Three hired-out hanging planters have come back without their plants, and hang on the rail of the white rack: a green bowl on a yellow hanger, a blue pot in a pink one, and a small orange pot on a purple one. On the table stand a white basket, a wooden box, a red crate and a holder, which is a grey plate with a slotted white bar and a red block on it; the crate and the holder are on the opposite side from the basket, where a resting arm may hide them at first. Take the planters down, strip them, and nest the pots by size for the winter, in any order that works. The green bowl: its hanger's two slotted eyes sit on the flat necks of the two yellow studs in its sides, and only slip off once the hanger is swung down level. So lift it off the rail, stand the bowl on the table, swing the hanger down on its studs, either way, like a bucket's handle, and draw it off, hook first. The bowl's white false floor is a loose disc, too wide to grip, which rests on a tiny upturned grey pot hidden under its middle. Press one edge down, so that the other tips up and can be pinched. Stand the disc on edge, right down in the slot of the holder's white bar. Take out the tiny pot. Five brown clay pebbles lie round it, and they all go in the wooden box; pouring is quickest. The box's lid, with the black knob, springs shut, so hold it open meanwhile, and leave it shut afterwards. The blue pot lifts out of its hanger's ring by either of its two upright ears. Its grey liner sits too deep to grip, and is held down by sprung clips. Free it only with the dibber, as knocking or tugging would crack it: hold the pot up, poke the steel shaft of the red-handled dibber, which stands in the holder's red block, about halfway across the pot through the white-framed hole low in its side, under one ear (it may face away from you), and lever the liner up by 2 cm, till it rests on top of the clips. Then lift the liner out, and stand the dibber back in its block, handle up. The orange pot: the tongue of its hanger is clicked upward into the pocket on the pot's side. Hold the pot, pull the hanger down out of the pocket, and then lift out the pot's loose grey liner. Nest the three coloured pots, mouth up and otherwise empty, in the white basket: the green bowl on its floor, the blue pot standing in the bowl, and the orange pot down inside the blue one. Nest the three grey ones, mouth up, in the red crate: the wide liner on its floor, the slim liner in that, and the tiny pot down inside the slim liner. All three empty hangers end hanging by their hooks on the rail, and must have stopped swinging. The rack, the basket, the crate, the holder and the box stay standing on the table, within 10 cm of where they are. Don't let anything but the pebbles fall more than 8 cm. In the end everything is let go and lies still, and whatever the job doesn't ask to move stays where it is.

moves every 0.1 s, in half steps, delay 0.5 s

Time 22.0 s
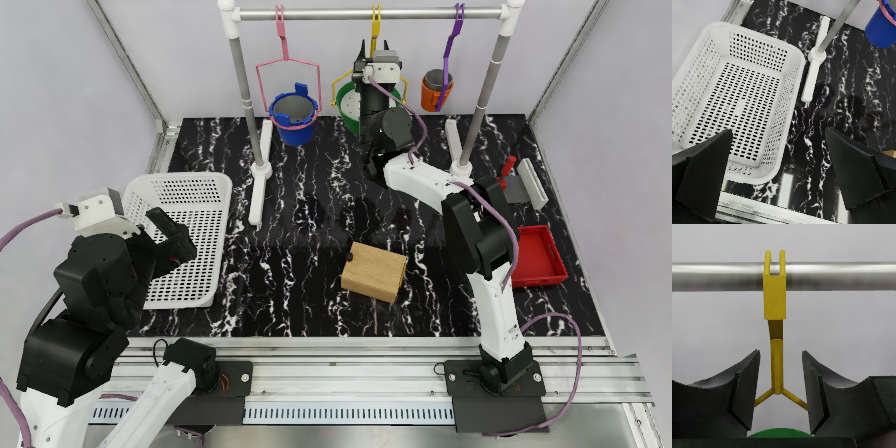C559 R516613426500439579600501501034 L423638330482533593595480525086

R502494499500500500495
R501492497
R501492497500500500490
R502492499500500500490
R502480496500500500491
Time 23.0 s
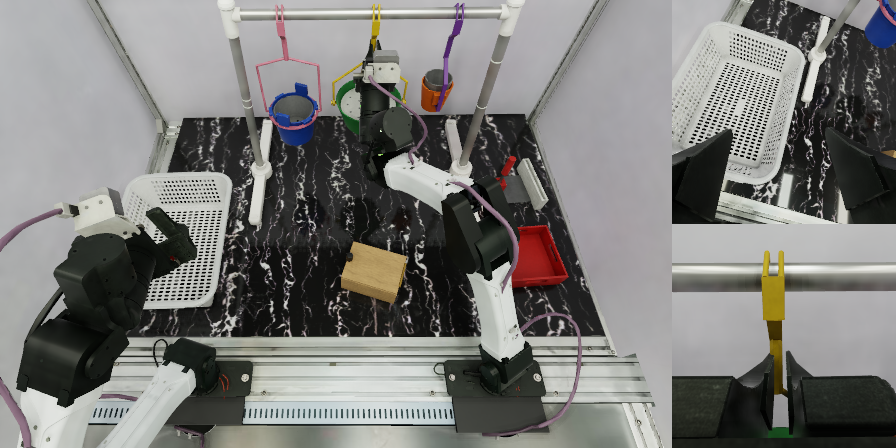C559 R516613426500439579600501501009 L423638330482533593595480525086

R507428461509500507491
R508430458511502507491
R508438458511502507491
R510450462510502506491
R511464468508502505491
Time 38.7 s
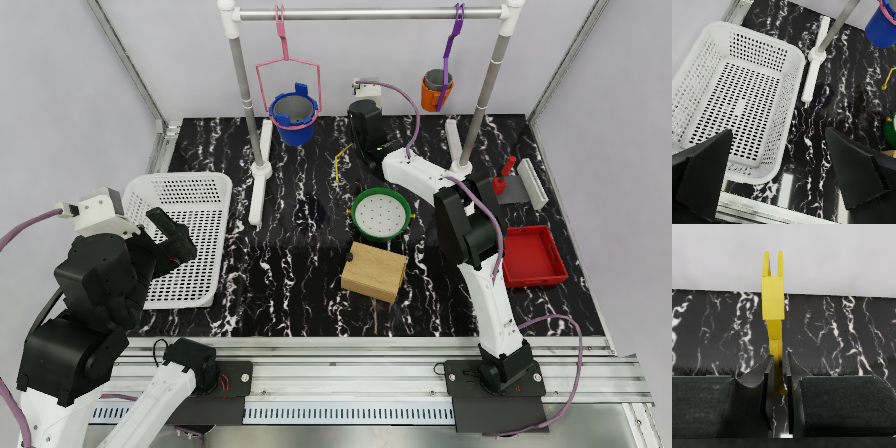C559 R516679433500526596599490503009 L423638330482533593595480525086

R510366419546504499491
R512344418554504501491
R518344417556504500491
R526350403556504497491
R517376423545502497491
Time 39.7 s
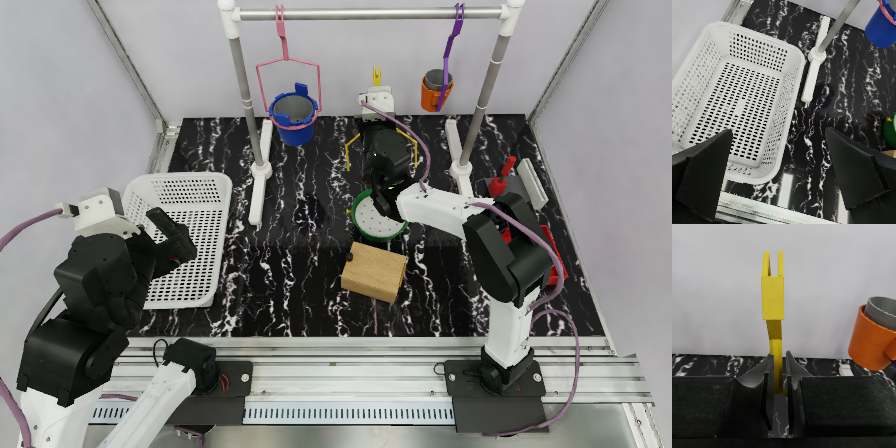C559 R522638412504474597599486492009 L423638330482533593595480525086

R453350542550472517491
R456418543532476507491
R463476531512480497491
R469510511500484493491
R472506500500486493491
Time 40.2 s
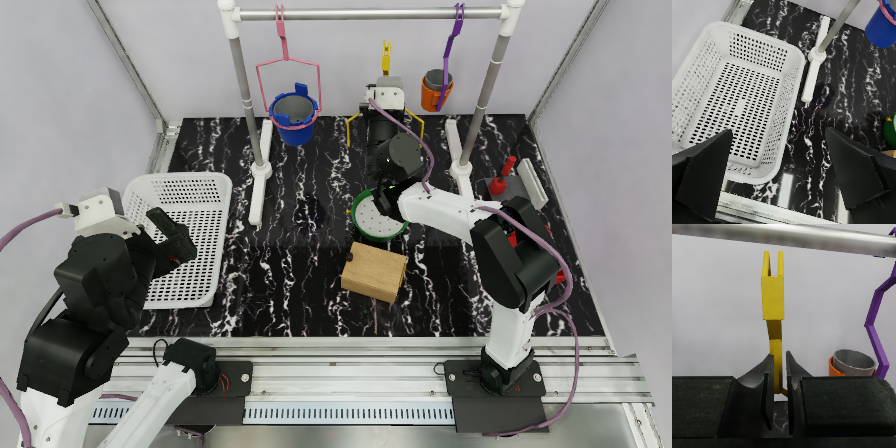C559 R522614409507449586599497490009 L423638330482533593595480525086

R475504501499488494491
R477506500499490494491
R479506501499492494491
R485508502497494495491
R489508502
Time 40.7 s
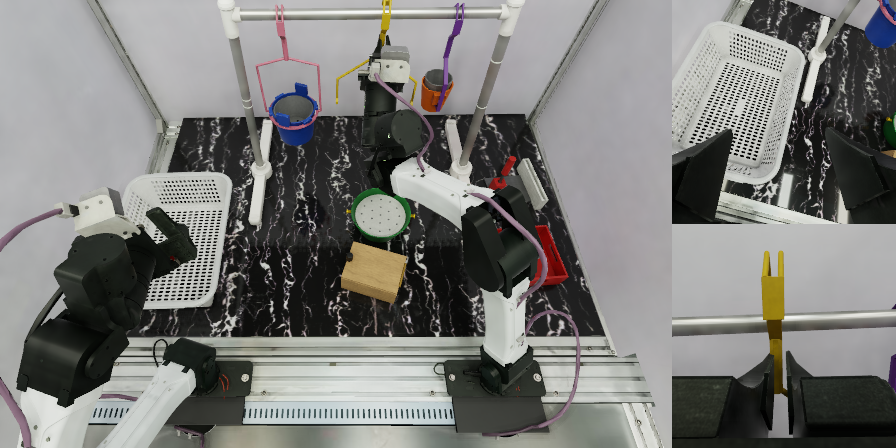C559 R519603415505438578600503497009 L423638330482533593595480525086

R496508500
R500506500
R503504501
R504502500
hold
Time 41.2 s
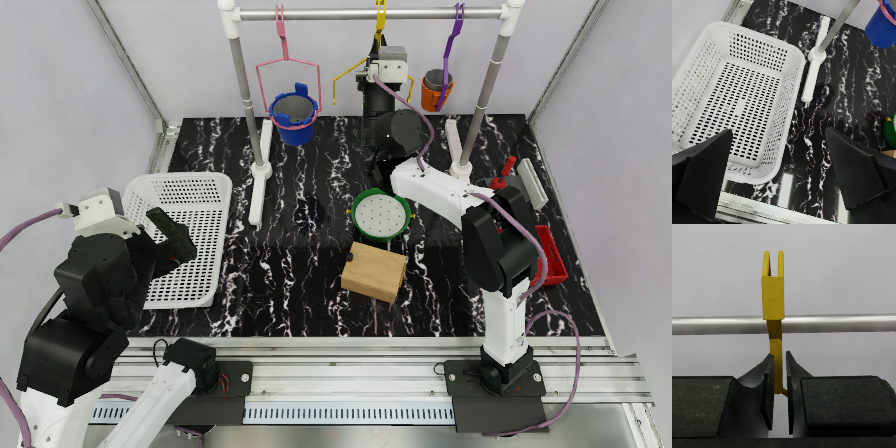C559 R517603415500438578600501501009 L423638330482533593595480525086

hold
R503498498
R502496496
R502494496
R503494498
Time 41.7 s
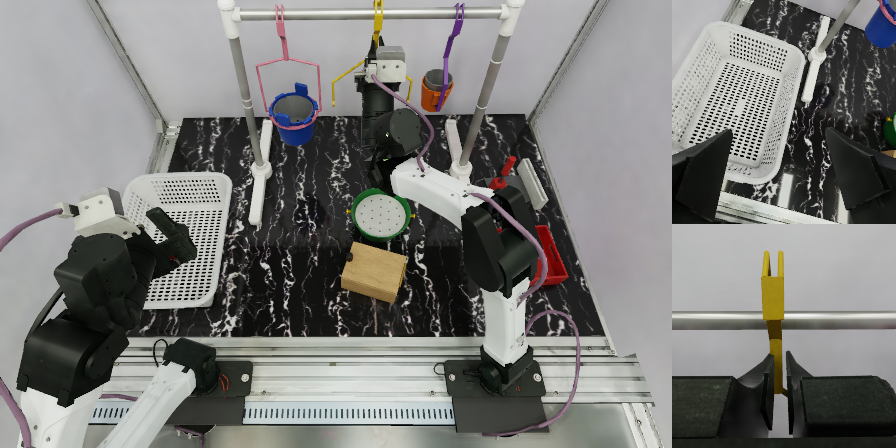C559 R516604416499439579600500501009 L423638330482533593595480525086

R505494497
R505494497
R503494498
R503494498
R503494498
R503494498
R503496510
R504500523
R502502534
R501506546
R496526551
R490548554496500498491
R485554549495498496491
R486548539
R490536529
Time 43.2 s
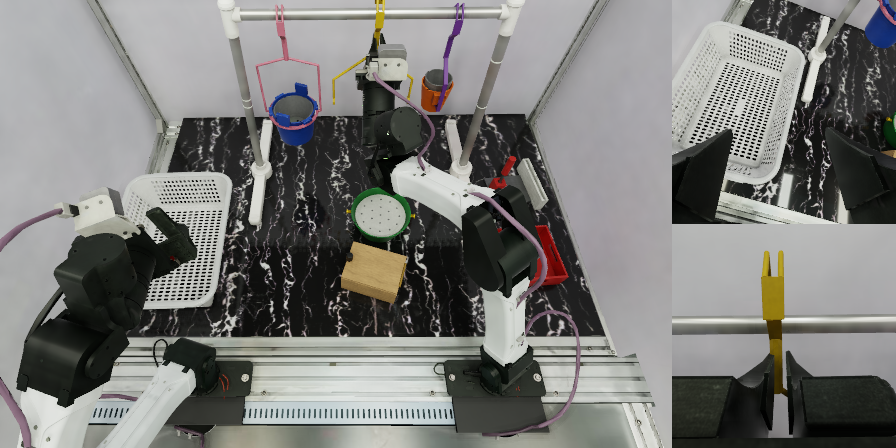C559 R518601416501437577600502501009 L423638330482533593595480525086

R492520521
R493518520
R492520521
R493524523
R493526523
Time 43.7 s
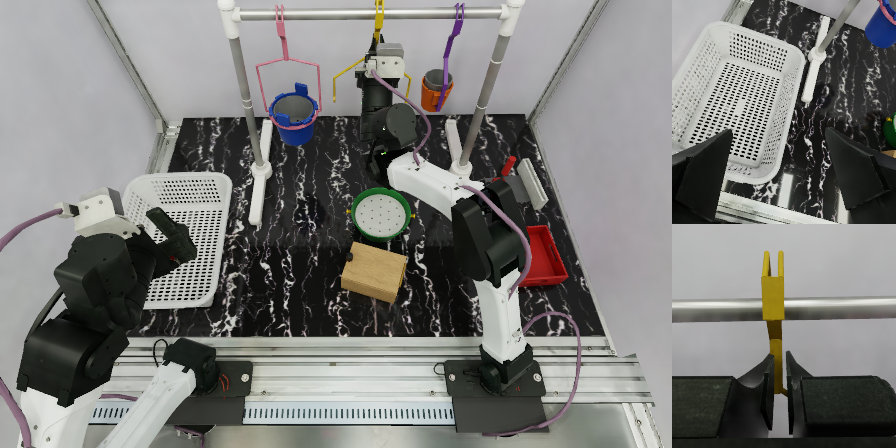C559 R517608423501439579600502500009 L423638330482533593595480525086

R492524521
R492524518
R492522518
R491522517
R491522517
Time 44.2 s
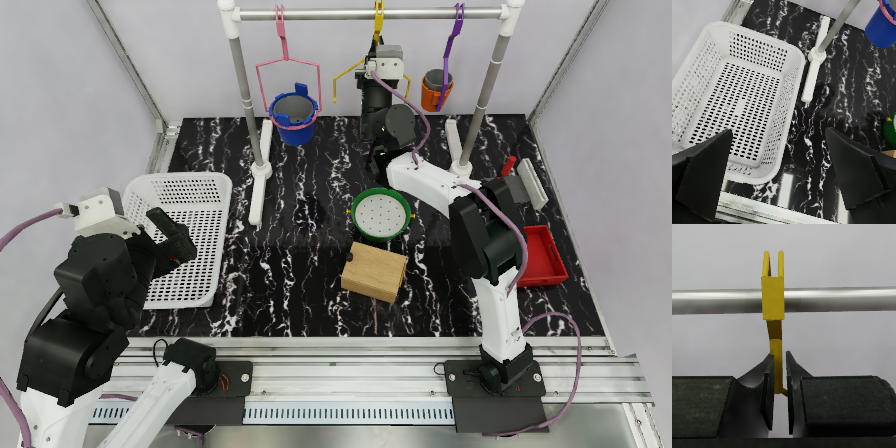C559 R517609424501439579600502500009 L423638330482533593595480525086

R491522517
R493520516
R495508508
R498494501
R499492498
R499494498
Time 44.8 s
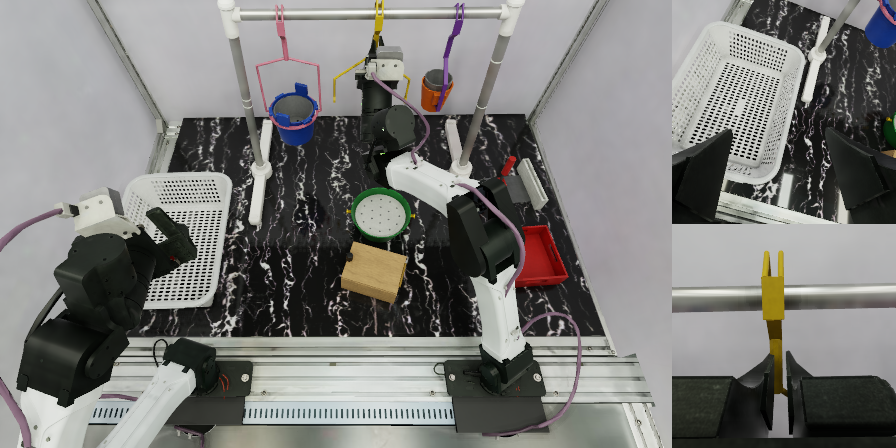C559 R517611425501438579600502500009 L423638330482533593595480525086

hold
hold
hold
R500500500500500500521
R500500500500500500521
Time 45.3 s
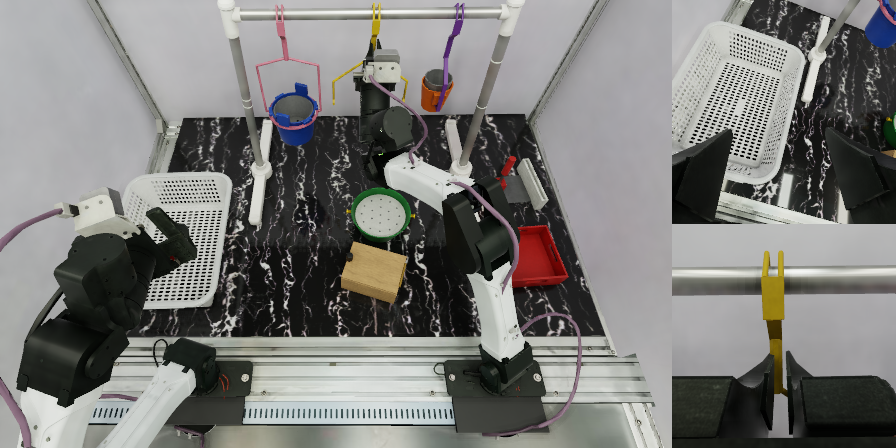C559 R516612426500438579600501501009 L423638330482533593595480525086

R500500500500500500519
hold
hold
hold
hold
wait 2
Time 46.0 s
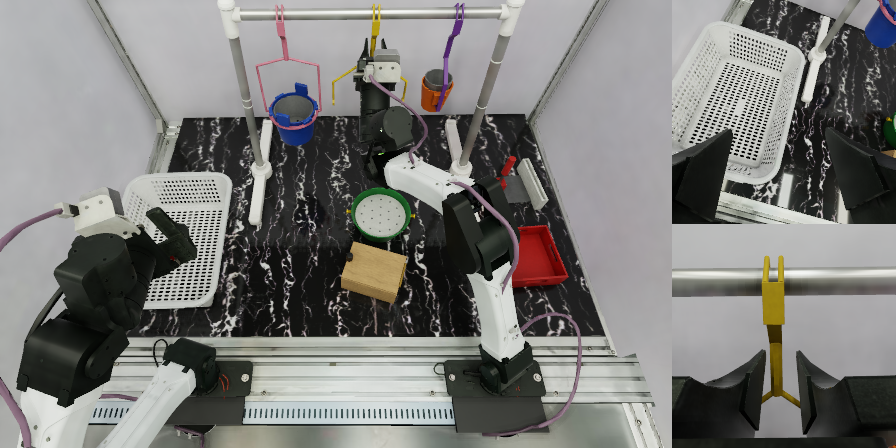C559 R516612426500438579600501501029 L423638330482533593595480525086

R500520477
R501538455497500502500
R503556438494498501500
R511550424485496506500
R514538417479492512500
R526518417474490522500
R532508425471488529500
R534520436463486531496
R527544444454484528500
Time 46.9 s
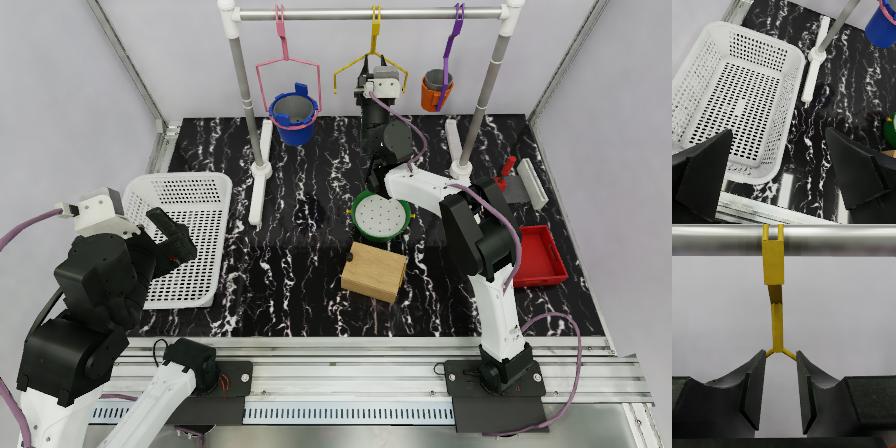C559 R516624422497443582600498503029 L423638330482533593595480525086

R520560456453486523500 L523514515495498496460
R517566462455486518500 L547528528490496492460
R515566466458488516500 L566542540486492488460
R514556473467492510500 L539538530485482490460
R513550471468492509500 L526538529487474489460
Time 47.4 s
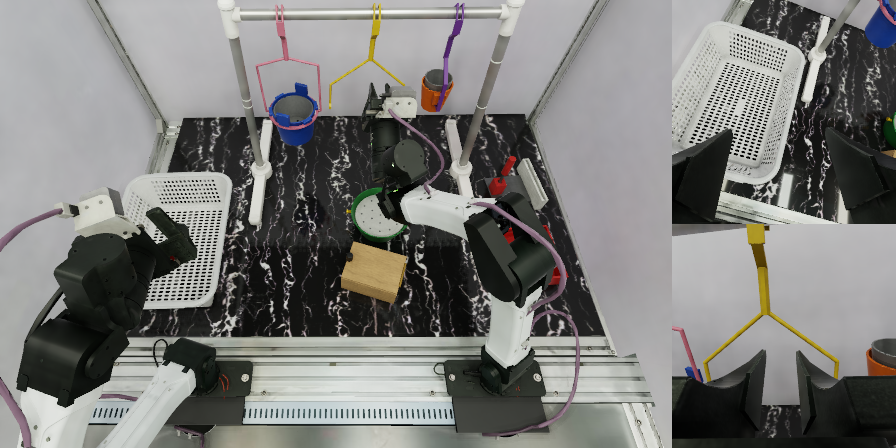C559 R520628409495457590599512511026 L423638330482533593595480525086

R514546469470492508500 L526534529490474487472
R520550463467490510500 L544536532491478485495
R518538468473492509500 L539530526491484489500
R521538469473492509500 L541530529492484486500
R518544468471490510500 L543524530494484485500
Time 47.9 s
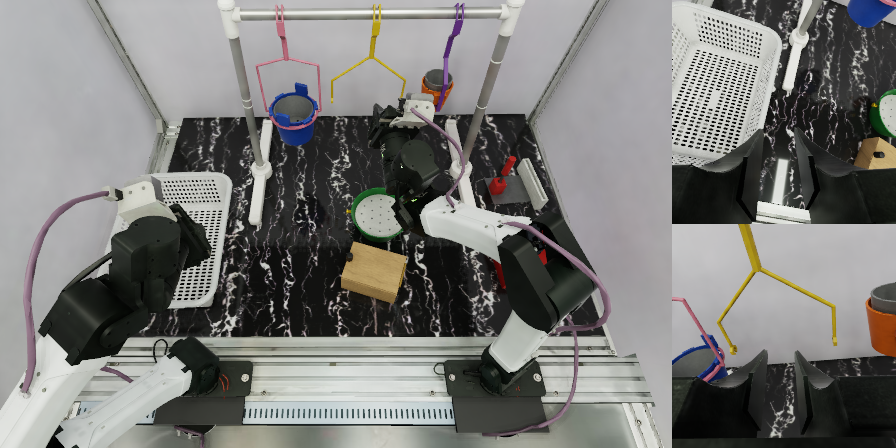C559 R521636404491476597596525515026 L435644337486542590594478525005

R518556464467488510500 L556524536493484481500
R518546468472492507500 L548512530497488483500
R517544466473490509500 L551512535497488483500
R516546465473490509500 L556512536496488481500
R519552461468488509500 L570510540496488477500
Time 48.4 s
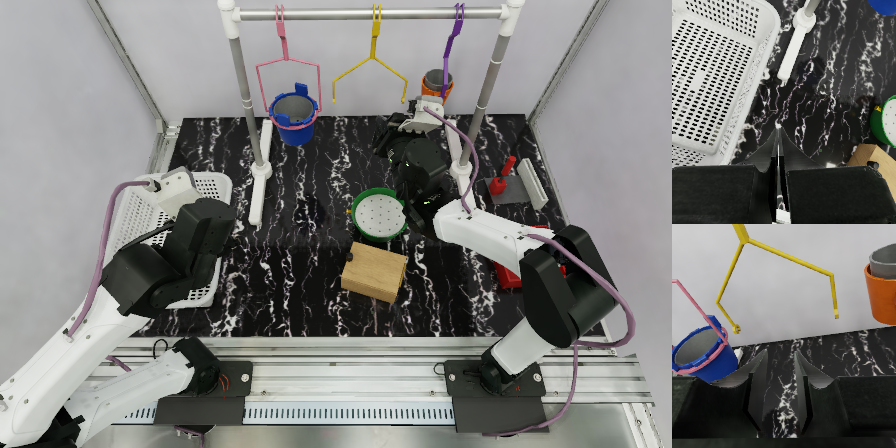C559 R523641400486489599593533516026 L444653342482552583591477534000

R517542466475492508500 L562508533498492480500
R515542466473490509500 L563514532495492480500
R516546465473490509500 L565514531494492478500
R519552461468488509500 L577516540493492476500
R519542465474492506500 L563514532493494481500
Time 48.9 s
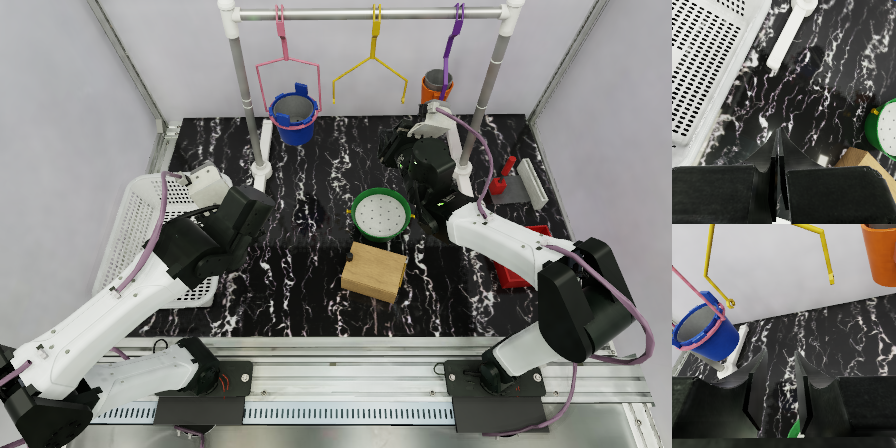C559 R525648397480504598589541517026 L453660349479560577587475543000

R516542465473490509500 L564516530493494481500
R514544461473490509500 L567514530493492481500
R516548460469488511500 L579518539491492480500
R516540465475492508500 L564516530493494483500
R514540464475490508500 L563520528490494483500
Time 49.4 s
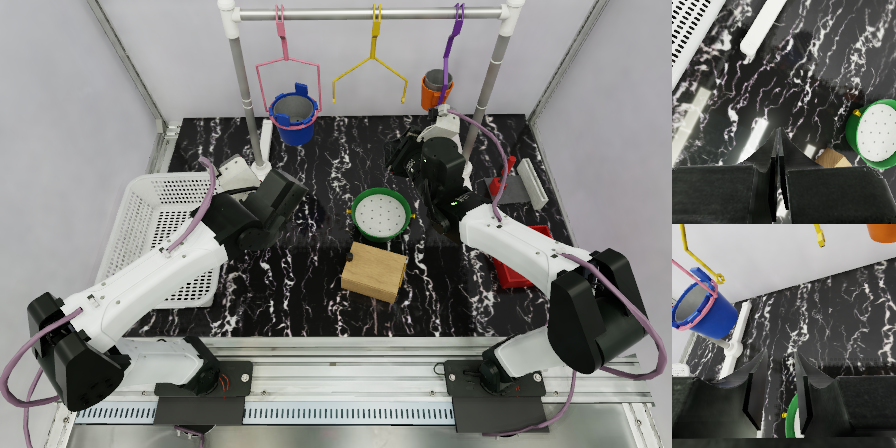C559 R527653393474515595586549515026 L464666356480566572583473548000

R513542462473490509500 L565516527491492480500
R515546459471488510500 L577518536488492479500
R515538463477490509500 L559518525489494486500
R514538461476490510500 L557524522487494487500
R512540461473488509500 L557522522486492485500
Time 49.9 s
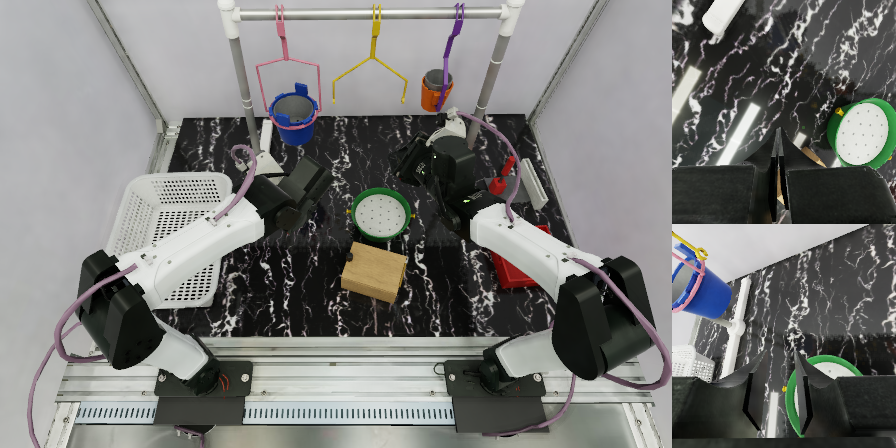C559 R529659390467529590581557512026 L476673363482573566578470554000

R513542460469488511500 L571524530485492483500
R511536463476490507500 L553522520486492488500
R510538462476488510500 L551528516484492489500
R508540463473488509500 L551526516482492490500
R513548460469486511500 L565526527481492488500
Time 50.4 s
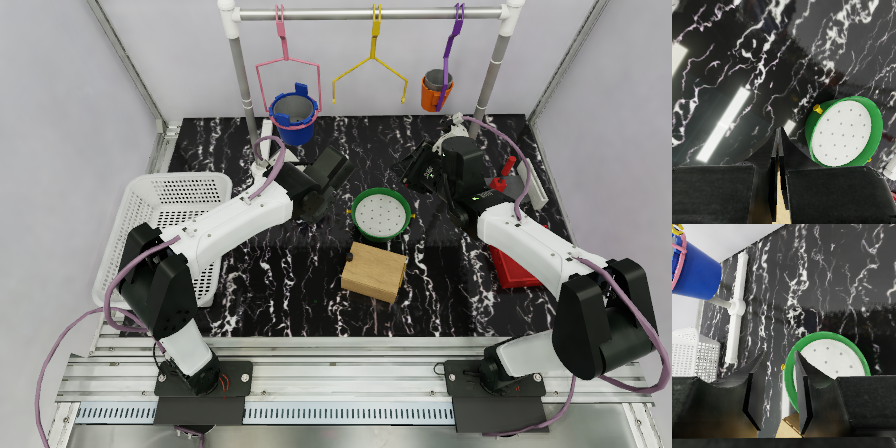C559 R531665386459539583577564508026 L488678370487579560573466559000

R510544466474490506500 L549524515483494491500
R506548464472488507500 L544530511482492492500
R505554462468486509500 L546530510481492491500
R508556463467486510500 L557524522481492488500
R509548469472490507500 L546526515482492490500
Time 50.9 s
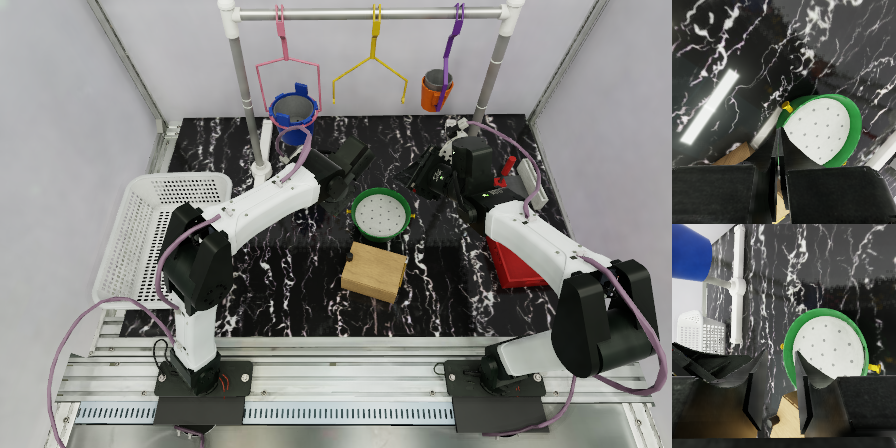C559 R533669382451546574572570504026 L501684378492584554567464565000

R506548464468486509500 L519520496485494498500
R505546462469484511500 L497506483487496501500
R508546463468484512500 L490492483492498502500
R508534470477488509500 L493488488
R502522471483488507500 L494490490
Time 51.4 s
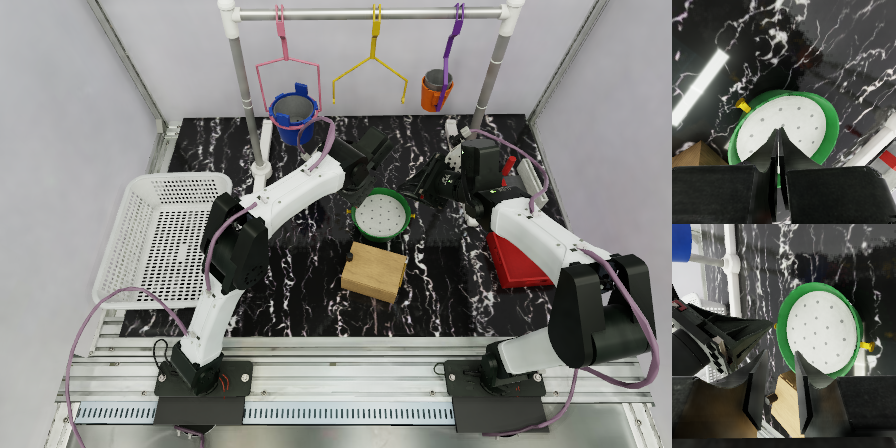C559 R535676378444554563567574496026 L513691385498588548562464569000

R501516474487488505500 L494490490
R503518477487488505500 L493490492
R506524478484488505500 L494494494
R506522478484488505500 L497496495
R503520477486488504500 L499496498
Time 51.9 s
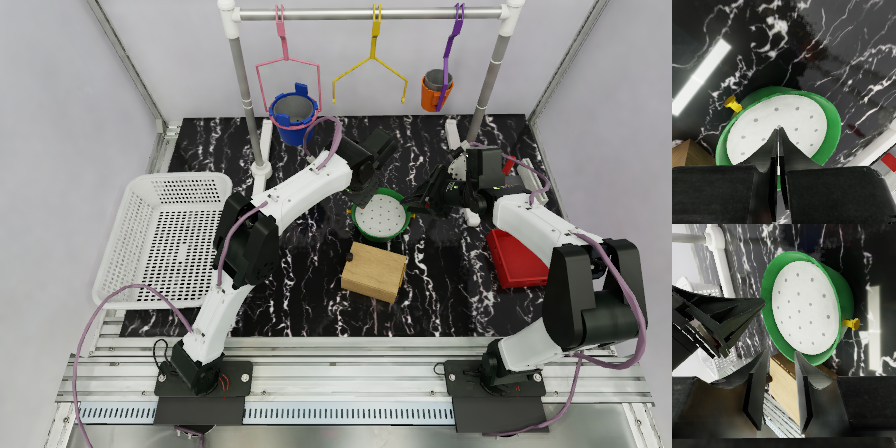C559 R537682374437559551562577487026 L514693384497590544562467571000

R503518477489488504500 L500496500
R502512480492490502500 L501494502
R501508483494492501500 L501496502
R499504487497494499500 L501494502
R498504489 L501494502
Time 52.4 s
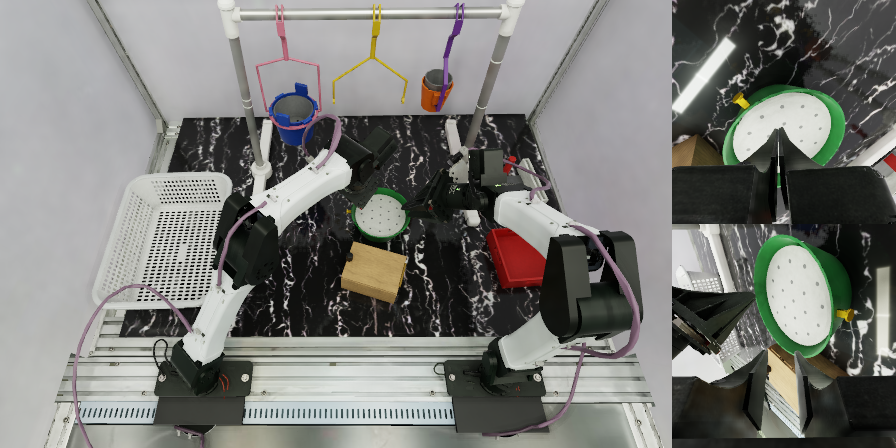C559 R538685372433560543560578483026 L513692383496591542562469572000

R500504488 L501494502
R500504488 L501496502
R499504491 L501496502
R500504493 L501496502
R500502496 L503496501
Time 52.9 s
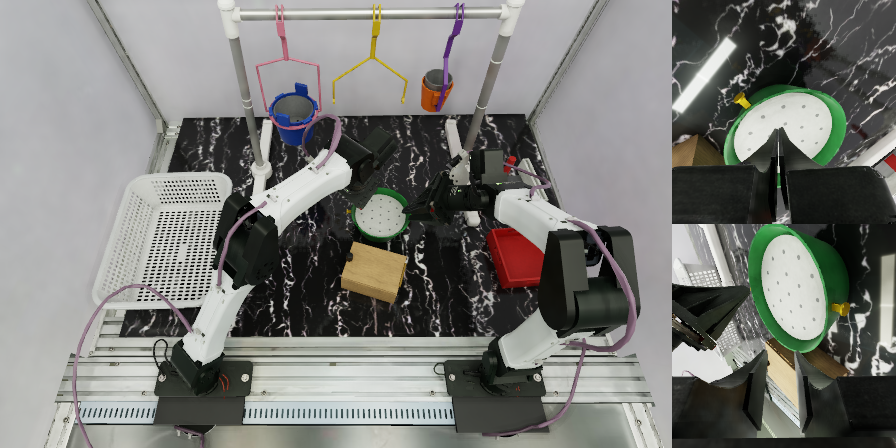C559 R538686371431560540559579482026 L513692383496591542562469572000

L501496502
L501496502
L501496502
L501496502
hold
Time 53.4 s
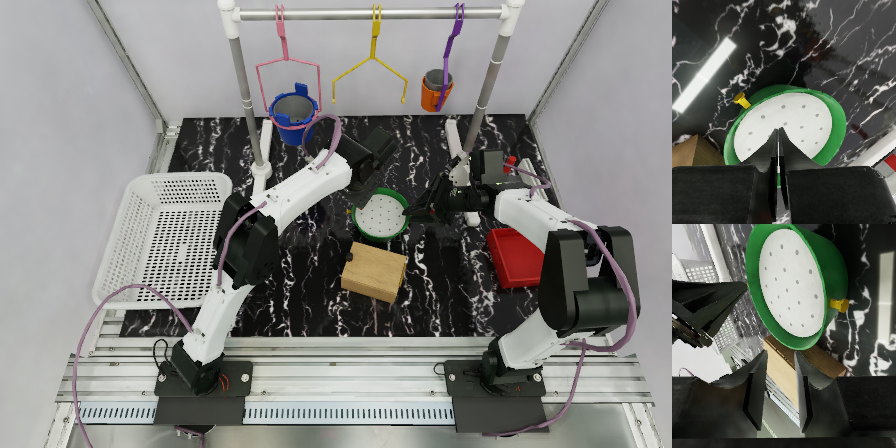C559 R538687369431561539560578483026 L513692383496591542562469572000

L500516500
L502530499
L502534499
L499536498
L501532502
L500534500
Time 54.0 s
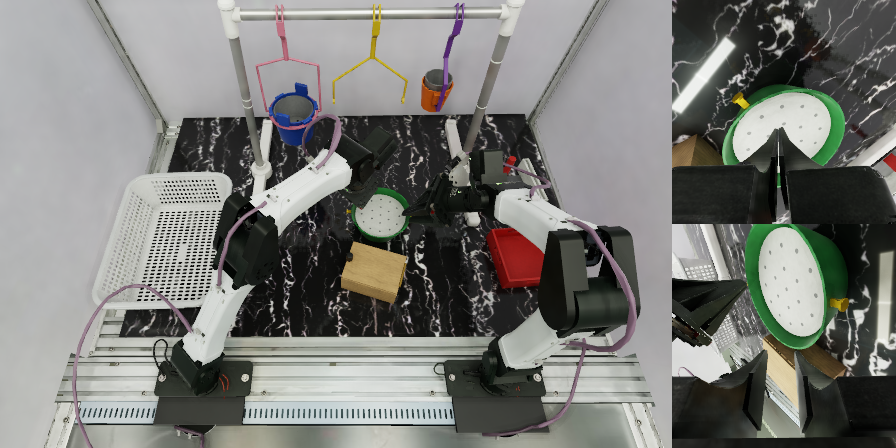C559 R538687369431561538560578483026 L513692383496590543561468572000

L499532498
L499524498
L497524499
L496526498
L496524498
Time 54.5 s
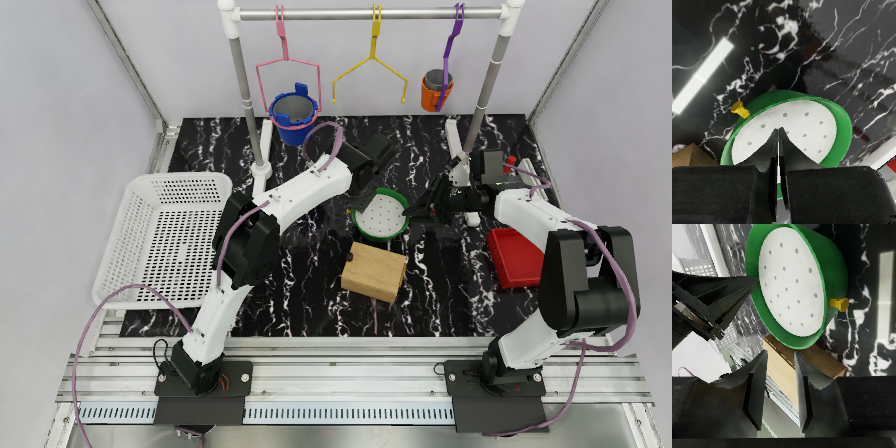C559 R538687369431561538560578483026 L513697383497590543561468572000

L494528494
L495528496
L495528496
L495522496
L495518496
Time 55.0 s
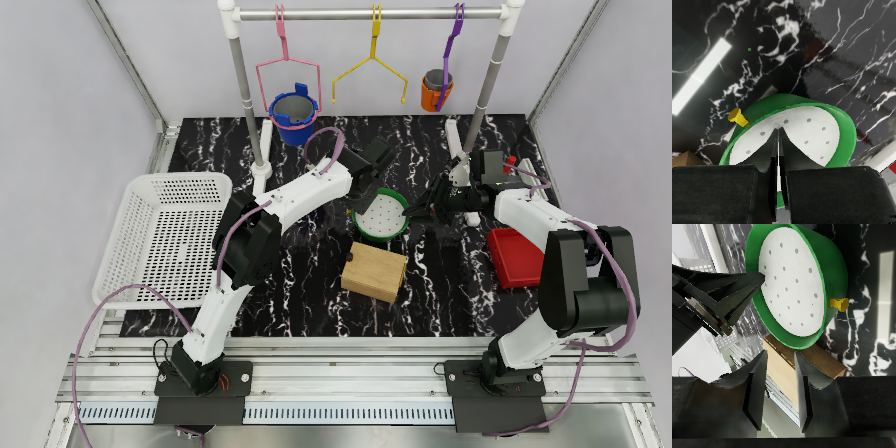C559 R538687369431561538560578483026 L514700384497590544561467572000

L494518494
L494518494
L493518492
L494516494
L494514494
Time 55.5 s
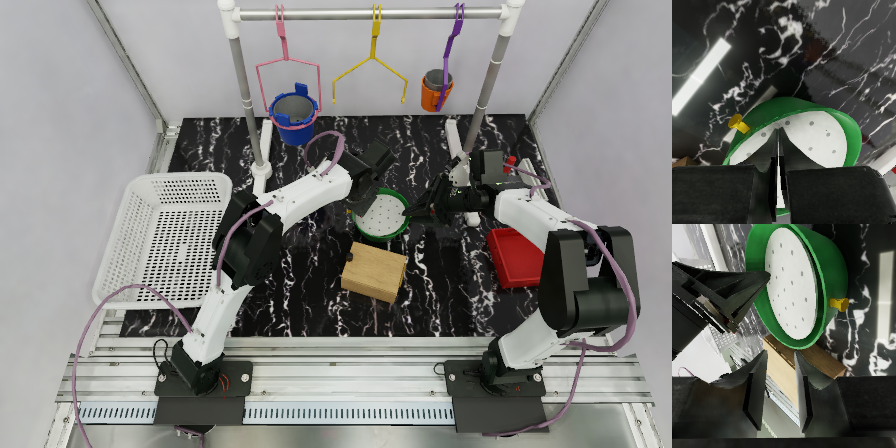C559 R538687369431561538560578483026 L514701384498590544561466572000

L496508498
L496508498
L497506499
L499504498
L499504498
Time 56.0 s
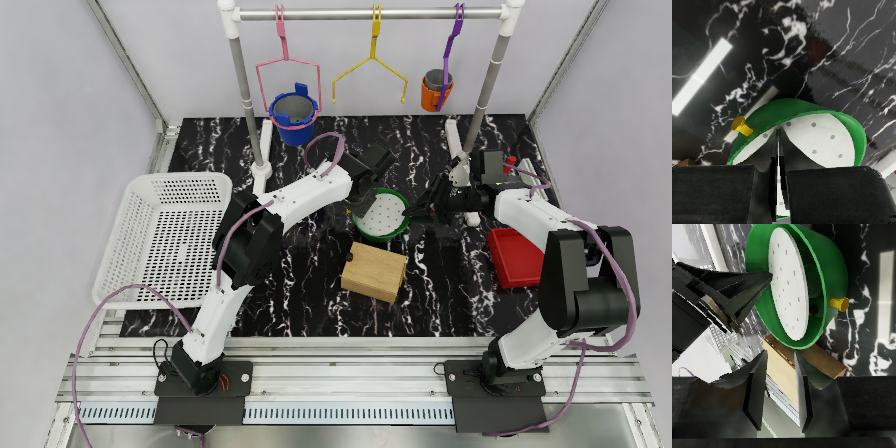C559 R538687369431561538560578483026 L513702383497590544561467572000

L500504500
L498504501
L498504501
L500504500
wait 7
L498508501
L498514501
L498516501
L500514500
L500512500
L500512500
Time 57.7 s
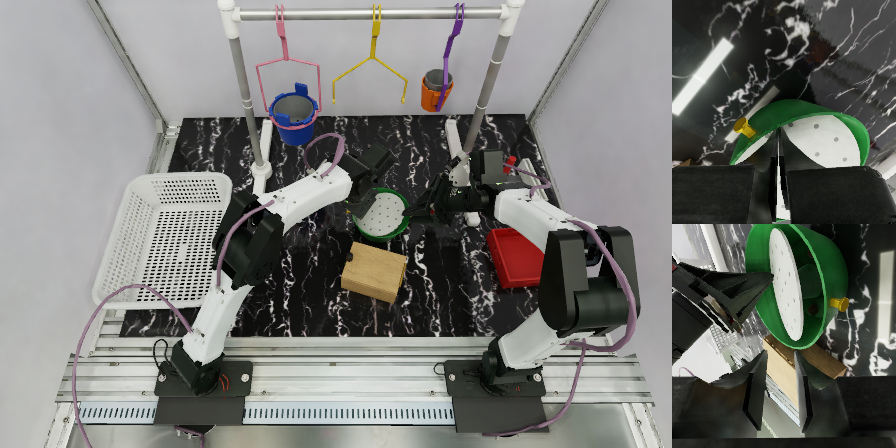C559 R538687369431561538560578483026 L513703383497590543561468572000

L500512500
L500510500
L497508499
L497506499
L496504498
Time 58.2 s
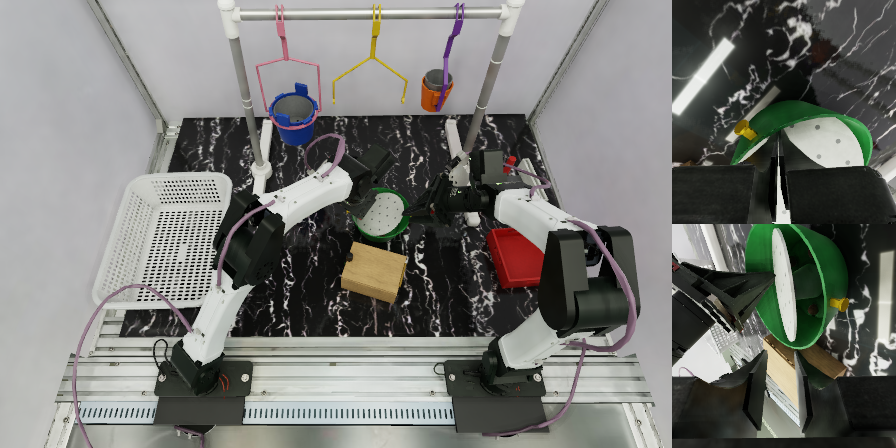C559 R538687369431561538560578483026 L513704383496590543561468572000

L498504497
L498504497
L496502498
L496502498
L496504498
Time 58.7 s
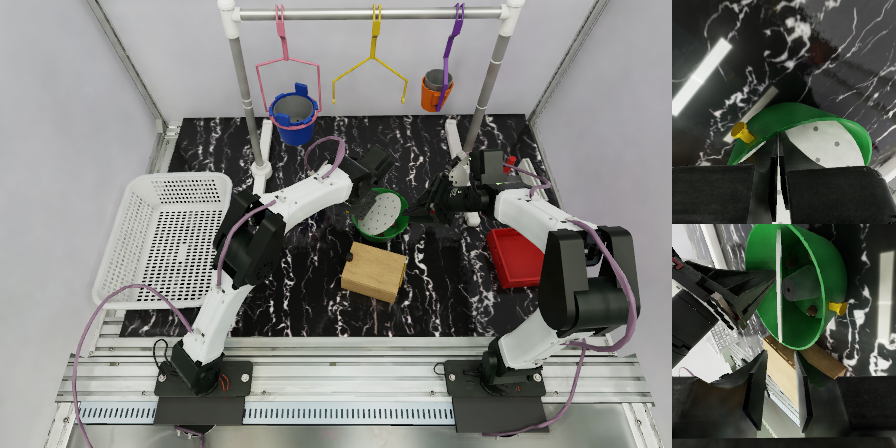C559 R538687369431561538560578483026 L514705384497590544561467572000

L496504498
L496502498
L496502498
L498502497
L498502497
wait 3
R488508507498500497500
R479514512497500495500
R472520516498502492500
R476518519498502492500
R481512523500504493500
R486508527501504495500
R487506529504504495500
R485506530505504497500
R484504528505502497500
R484504528505502497500
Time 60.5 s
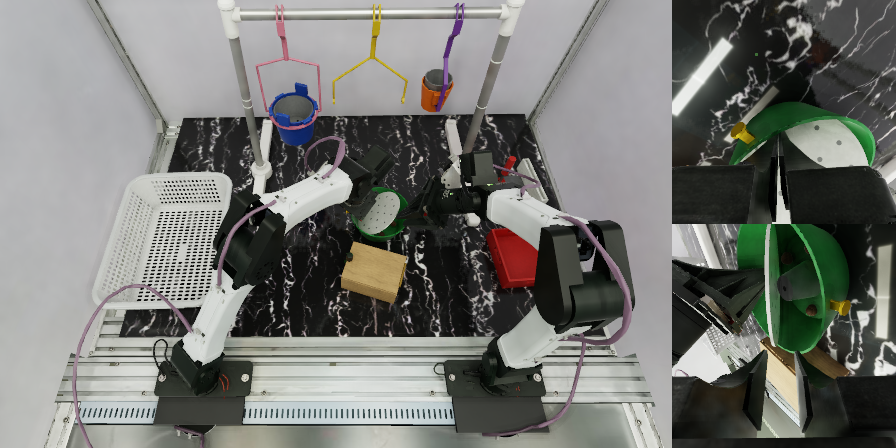C559 R534690369432564536561577481026 L513705383497590543561467572000

R486504524
R491498524505502497500
R494492525506504499500
R495492524506502499500
R496492521505502497500
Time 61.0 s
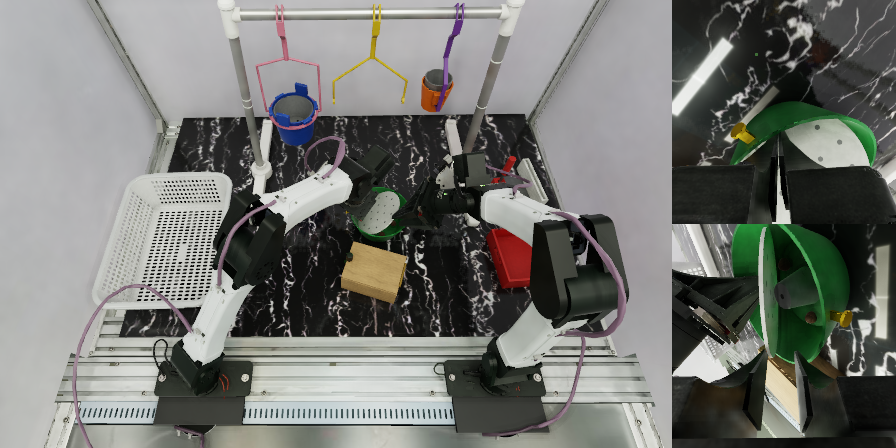C559 R532693370432564536562576480026 L513705383497590543561467572000

R497494518
R499496510
hold
hold
hold
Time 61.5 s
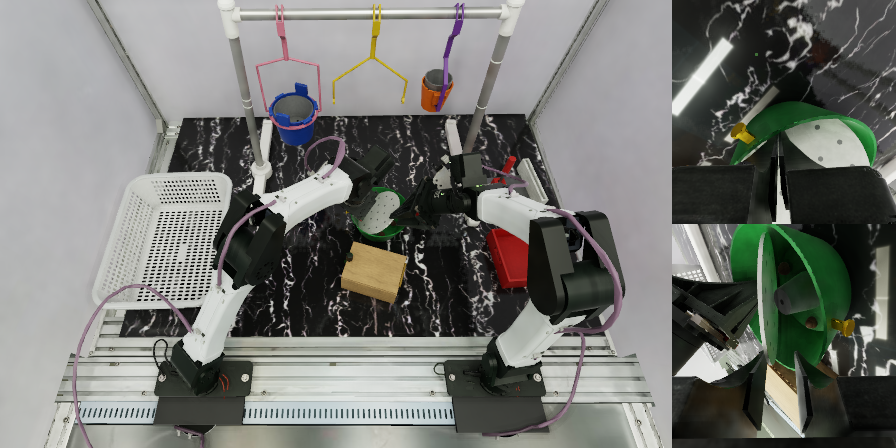C559 R532693372433564537562576481026 L513705383497590543561467572000

hold
hold
hold
R499502498498500501474
R499500498498500501474
